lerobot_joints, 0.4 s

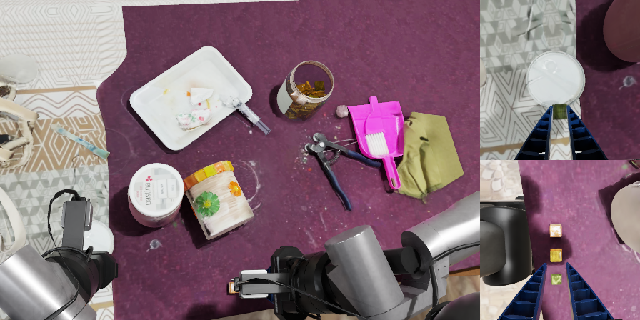R joints -69 -41 89 -134 130 -71 113, 165 -2 61, 0 26 -97, 100 1 0, 26. L joints 17 72 -12 -139 -139 -68 -138, 216 322 46, 26 1 -97, 2 -100 0, 18. Camera 156 190 859, 30 -18 -94, -5 -98 17
{"right_j1.pos": -69.0, "right_j2.pos": -41.4, "right_j3.pos": 88.9, "right_j4.pos": -134.1, "right_j5.pos": 130.1, "right_j6.pos": -70.9, "right_j7.pos": 113.3, "right_grip.pos": 26, "left_j1.pos": 17.4, "left_j2.pos": 71.6, "left_j3.pos": -12.3, "left_j4.pos": -139.1, "left_j5.pos": -139.1, "left_j6.pos": -68.3, "left_j7.pos": -137.5, "left_grip.pos": 18}

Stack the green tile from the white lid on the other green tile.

{"right_j1.pos": -68.4, "right_j2.pos": -62.7, "right_j3.pos": 89.9, "right_j4.pos": -142.7, "right_j5.pos": 127.1, "right_j6.pos": -62.6, "right_j7.pos": 102.9, "right_grip.pos": 27, "left_j1.pos": 11.6, "left_j2.pos": 74.9, "left_j3.pos": -18.0, "left_j4.pos": -143.8, "left_j5.pos": -136.5, "left_j6.pos": -68.0, "left_j7.pos": -124.9, "left_grip.pos": 11}
